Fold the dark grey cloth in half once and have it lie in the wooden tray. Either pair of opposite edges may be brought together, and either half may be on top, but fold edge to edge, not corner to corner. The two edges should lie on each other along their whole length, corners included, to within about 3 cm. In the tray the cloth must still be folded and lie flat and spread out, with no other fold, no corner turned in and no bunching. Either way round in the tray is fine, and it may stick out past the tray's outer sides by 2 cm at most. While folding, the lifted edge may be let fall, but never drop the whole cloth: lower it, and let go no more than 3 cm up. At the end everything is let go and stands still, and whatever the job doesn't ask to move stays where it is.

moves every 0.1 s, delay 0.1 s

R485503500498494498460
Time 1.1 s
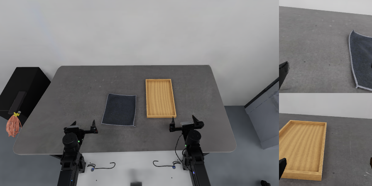C557 R571711347496525597600495506114 L423715340502532595599490502113

R469505501496488496460
R473503501496489496460
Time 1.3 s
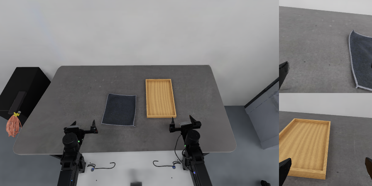C557 R567712346490527596599494512091 L423715340502532595599490502113

R474499502498489496460
R468500502497487496471
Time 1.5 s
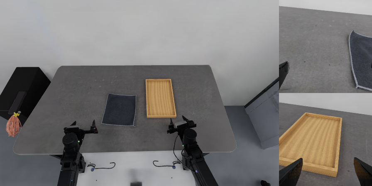C557 R561714346483531594598492520061 L423715340502532595599490502113

R472500502498489497487
R472499503498490497500
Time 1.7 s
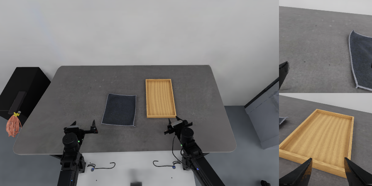C557 R555715346475535590595490530041 L423715340502532595599490502113

R468500503497488496500
R472499503498489497500
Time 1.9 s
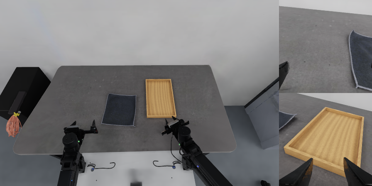C557 R549716346470538587592488537040 L423715340502532595599490502113

R471499503498489498500
R465501503497486497500
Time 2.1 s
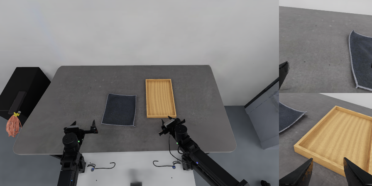C557 R544717346464541584589487544040 L423715340502532595599490502113

R470500502498488498500
R469499502498487498500
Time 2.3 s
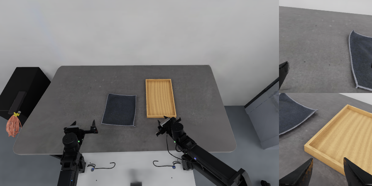C557 R538718346458545579584486552040 L423715340502532595599490502113

R465501502496486497500
R469501502497488498500
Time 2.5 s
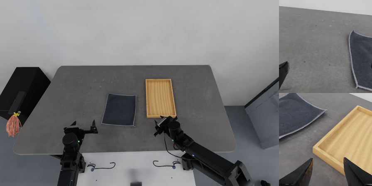C557 R532719346453548574579485559040 L423715340502532595599490502113

R469502501497487498500
R464503501496485497500
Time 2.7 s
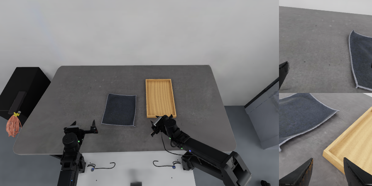C557 R526720346449551569574485566040 L423715340502532595599490502113

R469502501496487497500
R469502500496487497500
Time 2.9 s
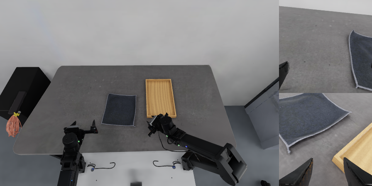C557 R520720346444554562567486573040 L423715340502532595599490502113

R465505500495486496500
R470505499496487497500
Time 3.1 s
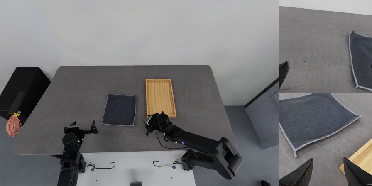C557 R514721346440557556561486578040 L423715340502532595599490502113

R471506499496487496500
R466507499494485495500
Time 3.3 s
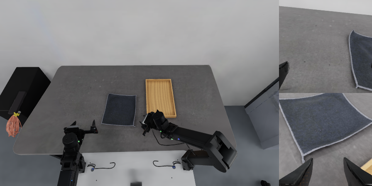C557 R508722346437560550554487583040 L423715340502532595599490502113

R470506498495487496500
R471507497495487496500
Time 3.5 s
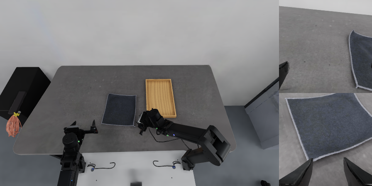C557 R502722346435563542546488588040 L423715340502532595599490502113

R467509498494485496500
R471508498494487497500
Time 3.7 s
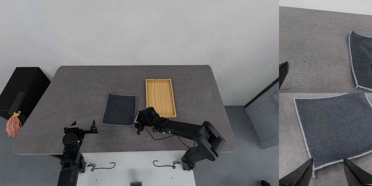C557 R496723346433566535538490592040 L423715340502532595599490502113

R472508497494487496500
R471508497494487495500
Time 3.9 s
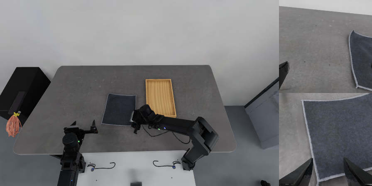C557 R490724346432568527530492595040 L423715340502532595599490502113

R472508496495487496500
R485507496496492497500
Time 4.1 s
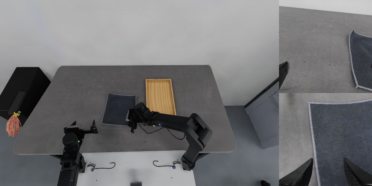C557 R484725346432571520522494597040 L423715340502532595599490502113

R488507497496493497500
R487506498496493498500
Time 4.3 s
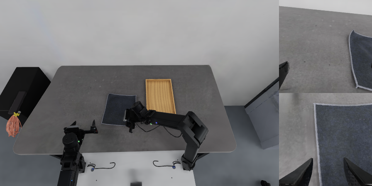C557 R482726346433572516518495598040 L423715340502532595599490502113

R486506497496493498500
R489506497497494498500
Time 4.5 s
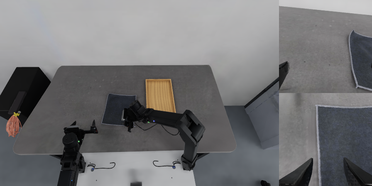C557 R479726346433573512514497599040 L423715340502532595599490502113

R491505497497495498500
R492505497497496498500
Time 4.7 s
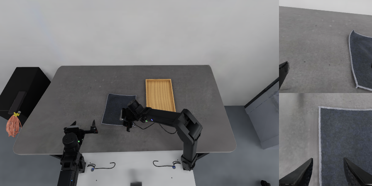C557 R477727346433574509511497599040 L423715340502532595599490502113

R493505497497496499500
R493506497497496499500
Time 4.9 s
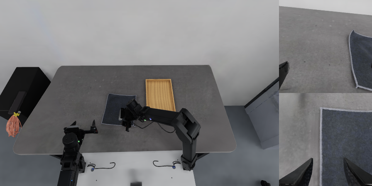C557 R475727346434574507508498600040 L423715340502532595599490502113

R493506498497496499500
R495504498498497499500
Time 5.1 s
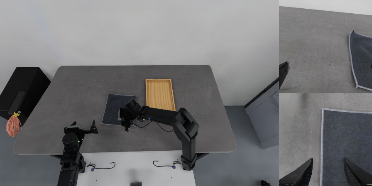C557 R474727346434575505506499600040 L423715340502532595599490502113

R498504497
R499504497
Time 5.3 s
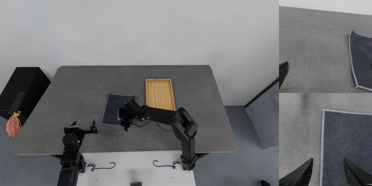C557 R473728346434575504505499600040 L423715340502532595599490502113

R500504498
R500504499
R500504499
R500504498
R500504498
R500504499
R500504499
R500504498
R500504498
R500504499
R500504499
R500504499
R500504498
R500504499
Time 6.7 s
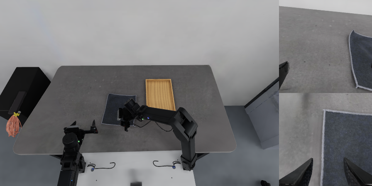C557 R473728345434575504505499600040 L423715340502532595599490502113

R500503499
R500502499
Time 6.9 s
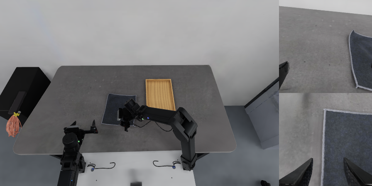C557 R473728345434575503505499600040 L423715340502532595599490502113

R500502499
R500502499
hold
R500502499
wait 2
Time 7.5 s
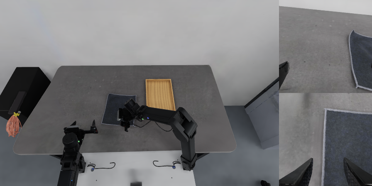C557 R473728345434575503504500600040 L423715340502532595599490502113

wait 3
R499503501
R499506501
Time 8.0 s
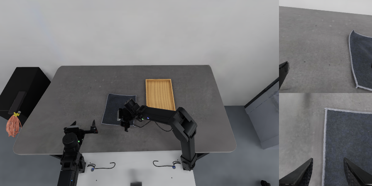C557 R473729345434575502504500600040 L423715340502532595599490502113

R498507501500501500500
R497507500
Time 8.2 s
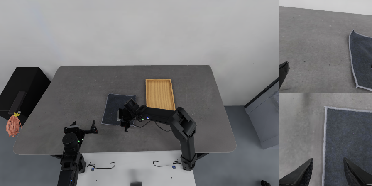C557 R473730345435576502504501600040 L423715340502532595599490502113

R499506500
R499506499500502500500
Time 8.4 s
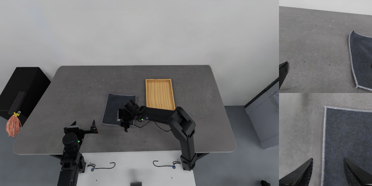C557 R473731345434575502504500600040 L423715340502532595599490502113

R498507500
R497508500
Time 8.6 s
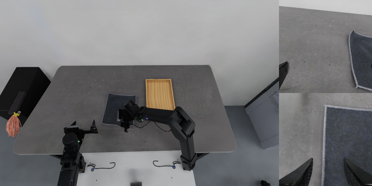C557 R473732345434575503505501600040 L423715340502532595599490502113

R498509500500502499500
R499506500
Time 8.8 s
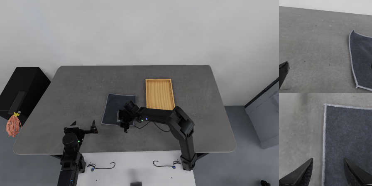C557 R472733345434575503505501600040 L423715340502532595599490502113

R499506500
R498507500501502500500
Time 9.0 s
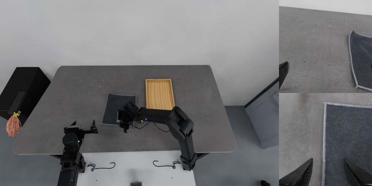C557 R472734345435576503506501600040 L423715340502532595599490502113

R498509500
R498509500501502500500
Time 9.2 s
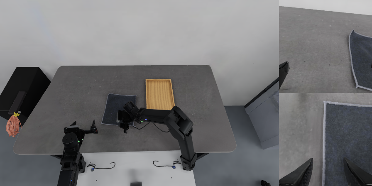C557 R472736345435575503506501600040 L423715340502532595599490502113

R499506501
R499506500
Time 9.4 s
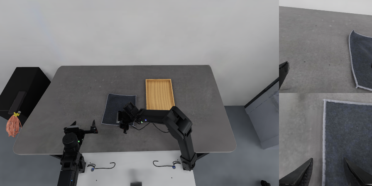C557 R471737345434575504507501600040 L423715340502532595599490502113

R499507500
R500507500
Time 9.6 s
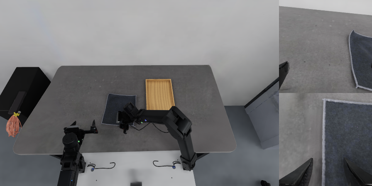C557 R471738345434575504507500600040 L423715340502532595599490502113

R500507500
R500507501
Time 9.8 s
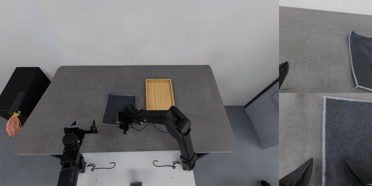C557 R471739345434575504507500600040 L423715340502532595599490502113

R501506500
R501507500
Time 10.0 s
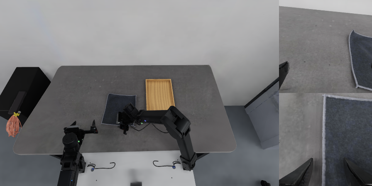C557 R471740345434575504507500600040 L423715340502532595599490502113

R501509500
R501508500
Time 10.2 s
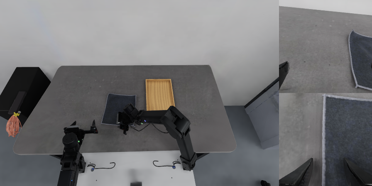C557 R471740345433575505507500600040 L423715340502532595599490502113

R503511499
R504514498499502497500
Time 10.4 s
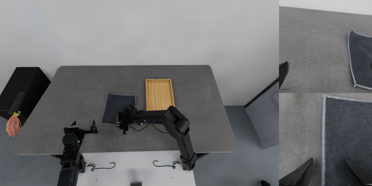C557 R470740346433574505507499600040 L423715340502532595599490502113

R500500500500500500500
R500500500500500500500
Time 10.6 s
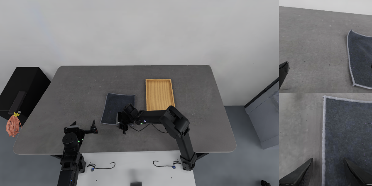C557 R469740346432573506507499600040 L423715340502532595599490502113

R501502499
R501502499
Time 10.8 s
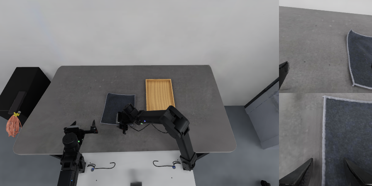C557 R469740346432573506507499600040 L423715340502532595599490502113

R501502499
R501502499500500499460
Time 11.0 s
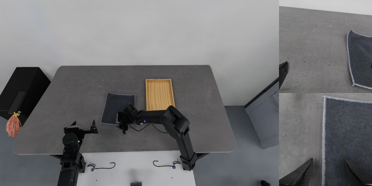C557 R469740346432573506507499600040 L423715340502532595599490502113

R501502499500500499460
R502502499499500499475
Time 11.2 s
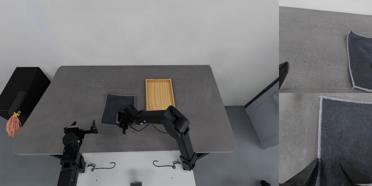C557 R469740346431573506507499600017 L423715340502532595599490502113

R502503500500501499492
R501502500500501499492
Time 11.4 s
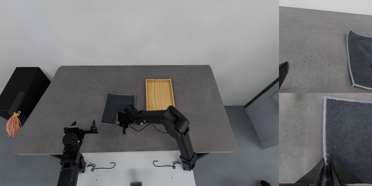C557 R469740346432573505506499600009 L423715340502532595599490502113

R501501501500501499492
R501502501
R501502500
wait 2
R502487502499502497492
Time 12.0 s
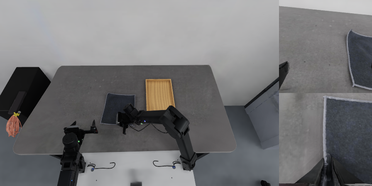C557 R469740346432573505506499600009 L423715340502532595599490502113

R502472503498502495492
R501456507499502497492
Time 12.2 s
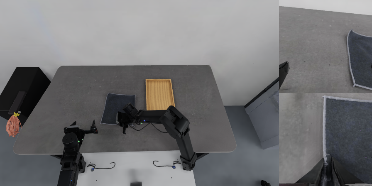C557 R470738346434575505507500600009 L423715340502532595599490502113

R501451510
R504455514
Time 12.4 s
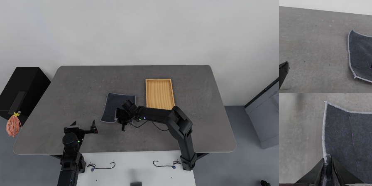C557 R469729348434575505508500600009 L423715340502532595599490502113

R506457519
R506464521
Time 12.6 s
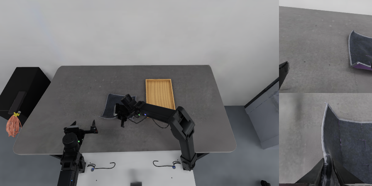C557 R469721351435575506509500600009 L423715340502532595599490502113

R505469523
R505481525
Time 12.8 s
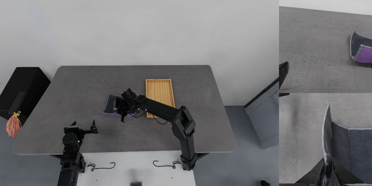C557 R470713356434575507510500600009 L423715340502532595599490502113

R505489526
R506499530
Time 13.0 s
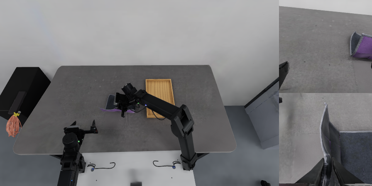C557 R470710362435575507510500600009 L423715340502532595599490502113

R505504533
R505507533
